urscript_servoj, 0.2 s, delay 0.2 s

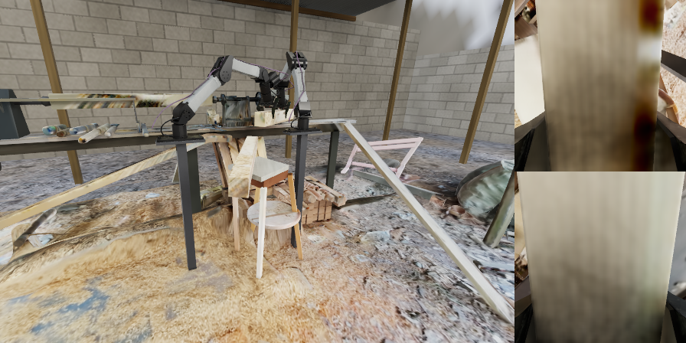R joints -10 114 81 -33 15 30, 422 -433 42, 34 -32 -88, -69 -73 0, 61. L joints -73 141 131 -50 -15 -25, 191 -208 72, 39 -39 -84, -70 -71 1, 61. Camera -1135 464 214, 86 -39 -31, -41 -91 1
servoj([-0.1781, 1.9813, 1.4080, -0.5815, 0.2599, 0.5252]) # right
rq_move(76) # right
servoj([-1.2803, 2.4566, 2.2816, -0.8710, -0.2623, -0.4390]) # left
rq_move(77) # left

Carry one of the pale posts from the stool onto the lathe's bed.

servoj([-0.1767, 2.0039, 1.3844, -0.3263, 0.3477, 0.4383]) # right
rq_move(131) # right
servoj([-1.2713, 2.5512, 2.3636, -0.7140, -0.3613, -0.4079]) # left
rq_move(131) # left
